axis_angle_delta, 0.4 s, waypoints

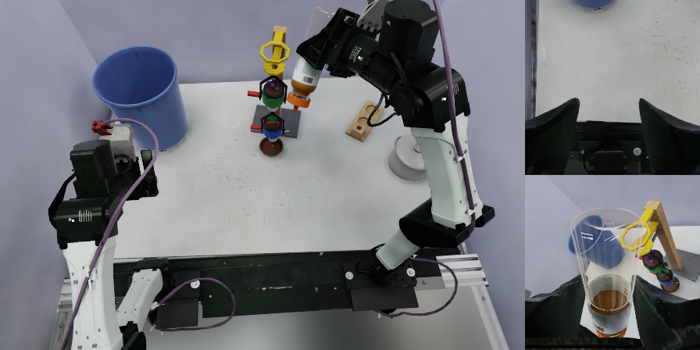R 334 -87 530, 84 50 -20, 34 -78 -53, 51. L 197 308 298, 76 2 -65, 2 -100 -1, 67. Camera -158 35 957, 47 -2 -88, -5 -100 0

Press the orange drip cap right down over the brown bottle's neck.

right position: 5.1 1.2 5.3; rotation: -0.23 -0.97 -0.11 22.6; gripper: 1.0
left position: -0.1 0.1 0.0; rotation: 0.69 0.63 0.35 0.3; gripper: 6.8
